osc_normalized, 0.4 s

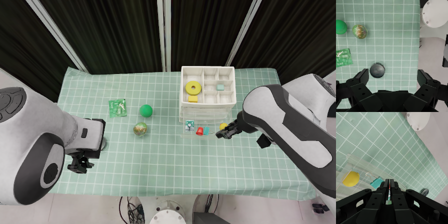R 420 -170 228, -11 48 -87, -63 64 43, 4. L 333 248 304, -1 -2 -100, -100 0 1, 85. Camera 233 5 869, 38 3 -92, 4 -100 -1

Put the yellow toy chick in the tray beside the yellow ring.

[0.094, -0.059, -0.007, -0.183, -0.139, 0.395, 0.52, 0.000, 0.000, 0.000, 0.000, 0.000, 0.000, -1.00]
